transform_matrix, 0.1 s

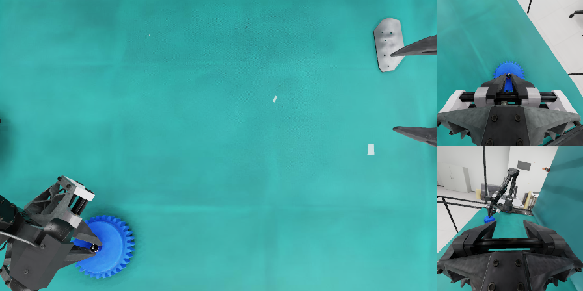R 0 -182 298, 0 100 -3, 98 1 18, 70. L -163 194 65, -28 -53 -80, -86 50 -3, 11. Camera -133 2 686, 20 1 -98, 0 -100 -1
right matrix: -0.177 0.984 -0.002 0.000 0.029 0.007 1.000 -0.182 0.984 0.177 -0.030 0.298; gripper: 0.070
left matrix: -0.416 -0.863 -0.285 -0.163 -0.678 0.504 -0.535 0.194 0.605 -0.030 -0.796 0.065; gripper: 0.011

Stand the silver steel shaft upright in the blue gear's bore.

right matrix: -0.177 0.984 -0.002 0.000 0.028 0.007 1.000 -0.182 0.984 0.177 -0.029 0.298
left matrix: -0.412 -0.864 -0.290 -0.163 -0.678 0.503 -0.535 0.193 0.608 -0.024 -0.793 0.066; gripper: 0.030
